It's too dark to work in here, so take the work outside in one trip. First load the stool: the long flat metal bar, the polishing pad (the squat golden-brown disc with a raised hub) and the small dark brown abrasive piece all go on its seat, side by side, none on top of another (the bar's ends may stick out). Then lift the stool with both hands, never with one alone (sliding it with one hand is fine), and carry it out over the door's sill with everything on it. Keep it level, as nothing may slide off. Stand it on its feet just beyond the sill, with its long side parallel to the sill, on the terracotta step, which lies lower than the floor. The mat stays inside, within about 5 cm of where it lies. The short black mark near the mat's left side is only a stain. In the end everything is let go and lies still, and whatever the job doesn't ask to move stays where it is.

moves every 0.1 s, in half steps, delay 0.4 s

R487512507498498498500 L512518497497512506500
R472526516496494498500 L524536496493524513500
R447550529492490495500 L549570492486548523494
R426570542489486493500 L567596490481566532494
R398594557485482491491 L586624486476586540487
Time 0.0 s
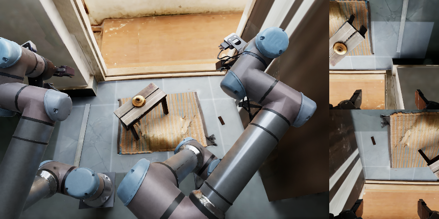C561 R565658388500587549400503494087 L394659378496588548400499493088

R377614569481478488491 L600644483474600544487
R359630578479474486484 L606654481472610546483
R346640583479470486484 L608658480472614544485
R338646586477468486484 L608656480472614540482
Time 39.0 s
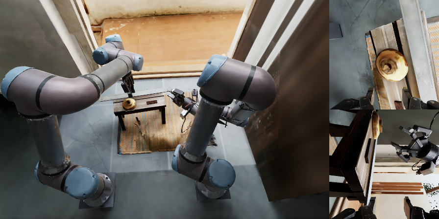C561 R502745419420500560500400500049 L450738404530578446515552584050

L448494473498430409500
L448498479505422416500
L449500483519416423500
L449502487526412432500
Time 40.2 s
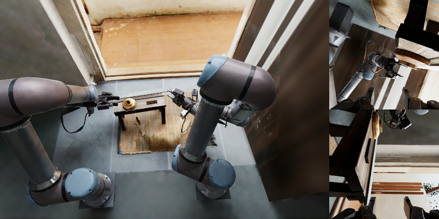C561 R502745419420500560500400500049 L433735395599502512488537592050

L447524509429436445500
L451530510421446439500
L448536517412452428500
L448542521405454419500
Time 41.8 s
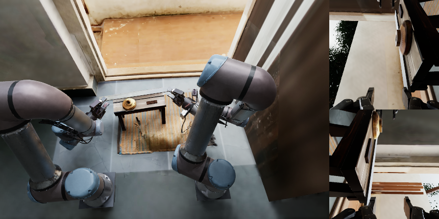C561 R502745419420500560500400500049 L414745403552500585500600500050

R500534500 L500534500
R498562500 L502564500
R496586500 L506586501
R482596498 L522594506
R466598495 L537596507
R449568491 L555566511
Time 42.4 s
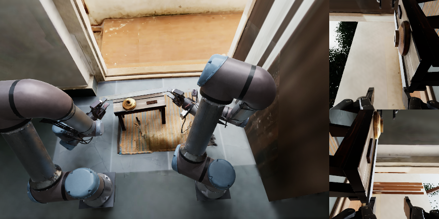C561 R502747419420500560500400500049 L414747402552500585500600500050

R433538488 L567536512
R443514489 L557514509
R457500492 L542502506
R476498494 L522500502
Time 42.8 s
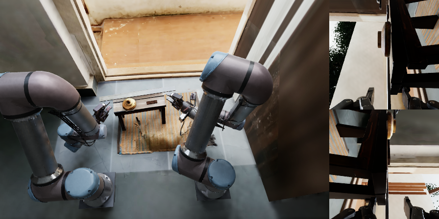C561 R499759419420500560500400500049 L417758403552500585500600500050

R490496497 L508500501
hold
hold
R500498500500500500460 L500498498500500500460
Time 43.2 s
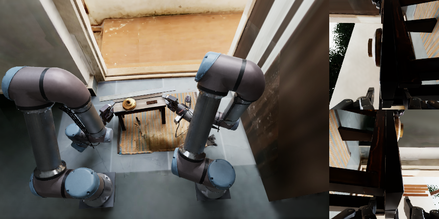C561 R493761417420500560500400500049 L423760404552500585500600500050

R500498500500500500460 L500498498500500500460
R500498500500500500460 L500498500500500500460
hold
R500498500500500500466 L500500500500500500460
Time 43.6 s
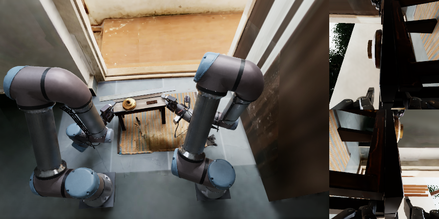C561 R492760417420500560500400500049 L424760404552500585500600500050

R500498500500500500480 L500500500500500500474
R500498500500500500479 L500500500500500500479
R500498500500500500479 L500500500500500500479
R500496500 L500496500500500500479
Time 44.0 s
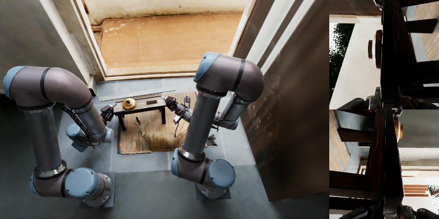C561 R492760417420500560500400500021 L424759404552500585500600500024

R500492500 L500492500
R500480500 L500480500
R500470502 L500468500
R501450506 L501448506
R503432512 L503432512
R506428541500504500490 L506426543
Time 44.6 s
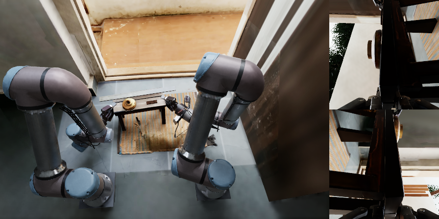C561 R492759417420500560500400501021 L424759404552501585500600499022

R512426569 L510424571502498500490
R517444606502508500490 L514442610
R522462633502510498490 L520458638
R526478655502512498490 L522474663502496500490
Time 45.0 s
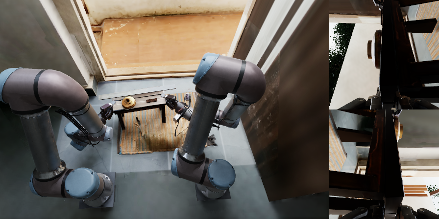C561 R492753418420501560500400501021 L424753405552501585500600499022

R527488669502512500490 L524484679
R528496679500514500490 L525492689500494500490
R530498683500514500490 L527496695
R529500687500514500490 L529498697
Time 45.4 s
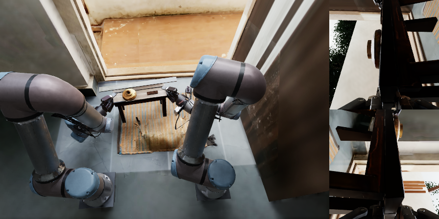C561 R494747428422500562500400501021 L425747416552500586500600500022

R531500688500514500490 L528498699
R531500690500514500490 L528498699500496500490
R529500689500512500490 L528498699
R529502689502512500490 L528498699502494500490
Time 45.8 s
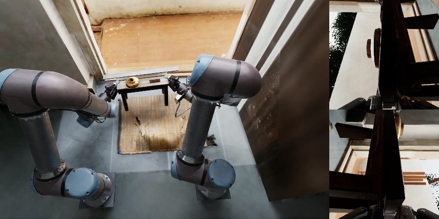C561 R498746452426500567500400501021 L429746441550500587500600500022

R529502689502512500490 L529498697
R529502687502514500490 L529498697
R529502687502514500490 L531498698504496500490
R529500687502514500490 L531498698
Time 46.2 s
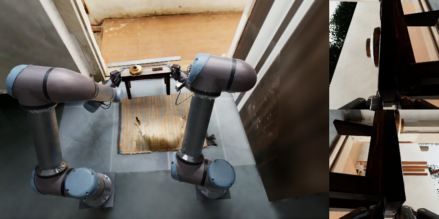C561 R502746474430501571500400501021 L432746465549500587500600500022

R529500687504514500490 L531498698504496500490
R530500685504514500490 L529498695
R528502683504512500490 L529498693502496500490
R527502675502512500490 L528498685
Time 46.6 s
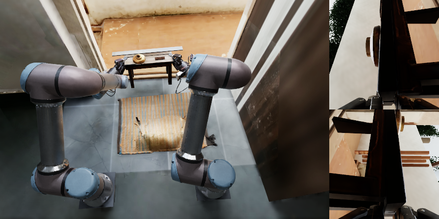C561 R505746497434500575500400500021 L435746489547500588500600500022

R527502671502512500490 L528498679502496500490
R524502661502512500490 L527498669
R524502653502510500490 L526498661
R522518638502510500490 L523514647502496498490
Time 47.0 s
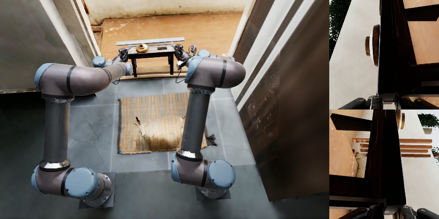C561 R509746519438499578500400499021 L438746512546499589500600501022

R519534624502508500490 L522530633
R514562594500506500490 L517558598
R508588565 L514584568
R505606539 L509602539
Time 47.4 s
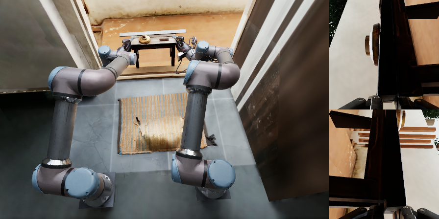C561 R512747539441499581500400498021 L441746533545499589499600502022

R502618520 L506614521
R501620510 L505616510
R499620506 L505616507
R500612504 L504608504
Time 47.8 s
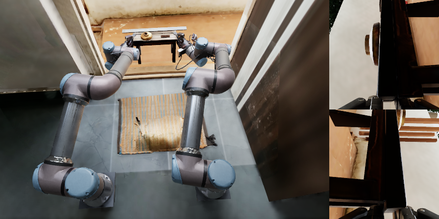C561 R514754549443499582500400498021 L442754544544498590500600502022

R500604502 L504600502
R500588502 L504584502
R500574500 L504570500
R500554500 L504550500
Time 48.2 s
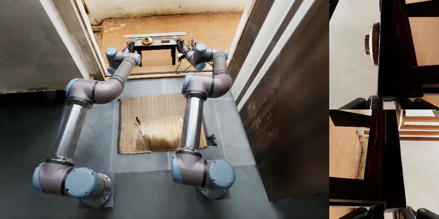C561 R514769551443499582500400499021 L443768545544498590500600502021

R500540500 L504536500
R500526502 L504522500
R500516502 L504512502
R498512500 L504510500
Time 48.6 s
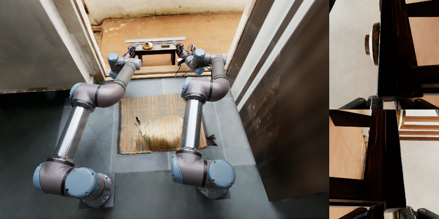C561 R514778551443499582500400499021 L443777546544498590500600502021

R498510500 L504510500
R498506500 L504510498
R498506500 L504510498
R498506500 L504510498
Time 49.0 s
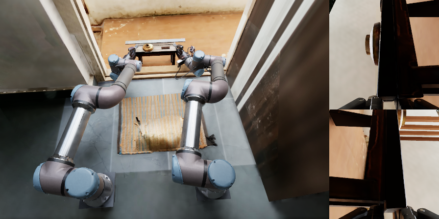C561 R514781551444499583500400498021 L443780546544497590500600503022

R498506498 L504510498
R498506498 L504510498
R498506498 L504510498
R498506498 L504510498
R498506498 L504510496
R498506498 L504510496
R498506498 L504510496
R498506498 L504510496
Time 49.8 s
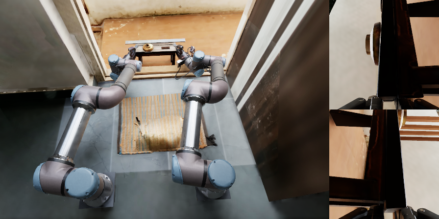C561 R514781551444498583500400498021 L443780546544497590500600503022

R498506498 L504508498
R498506498 L504508498
R498504498500500500540 L504506496498500502540
R498502498500500500540 L504504496498500502540
R498498498500500500540 L504498496498500500540
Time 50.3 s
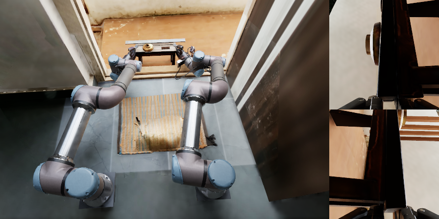C561 R514781551444498583500400498021 L443780546544497590500600503021

R498492498500500500540 L504492498498500500540
R507486493500502500540 L499488490500500500540
R513482485500502500524 L491482483500500500528
R529480468500504500509 L481484464500498500514
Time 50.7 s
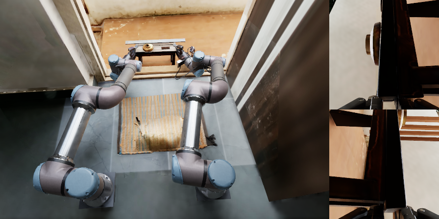C561 R514782551444498583500400498030 L443780546544498590500600503027

R542482454500504500509 L471484447500496500509
R554480435502510500500 L458482428500490500505
R561478419502514500500 L454482412500486500500
R561472407502522500500 L455474398500478500500
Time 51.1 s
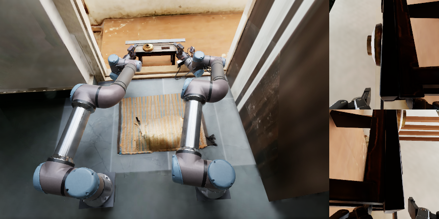C561 R514781549444499583500400498068 L442779544544498590500600502065

R559464397500528500500 L458466388500472500500
R548448394500528500500 L470452387500472498500
R538434393500528500500 L484438388500472498500
R526436412500522500500 L490440407500478498500
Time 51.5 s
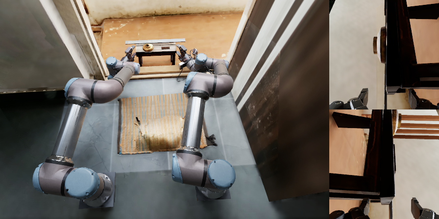C561 R520779541448498585500400498070 L437777536540498592500600502070

R518444429500518500500 L496446427500484500500
R510464457502510500500 L500466456500490500500
R504480480 L502482478
R501490492 L503492492
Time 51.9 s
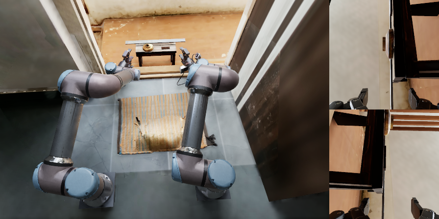C561 R526773529458499591500400498070 L434771523529498596500600502070

R500494500 L502498498
R500496502
hold
hold
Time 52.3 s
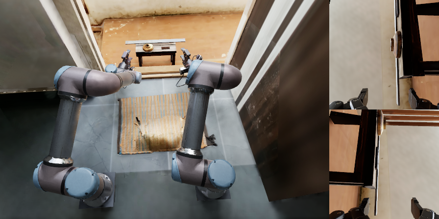C561 R527769524462498592500400498070 L433768518525498597500600502070

hold
hold
hold
hold
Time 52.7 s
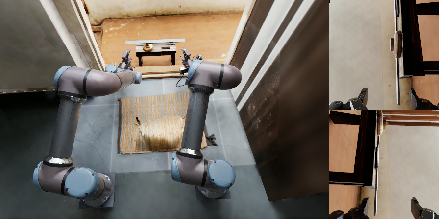C561 R527769524462498592500400498070 L433768518525498597500600502070

hold
hold
hold
hold
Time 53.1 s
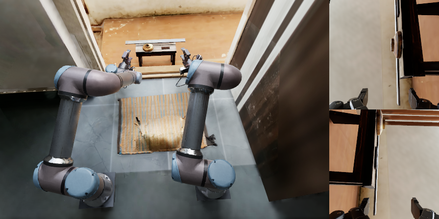C561 R527769524462498592500400498070 L434768518525498597500600502070

hold
hold
hold
hold
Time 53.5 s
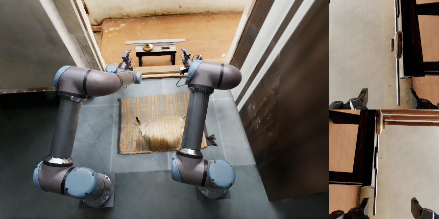C561 R527769524462498592500400497070 L434768518525498597500600502070

done
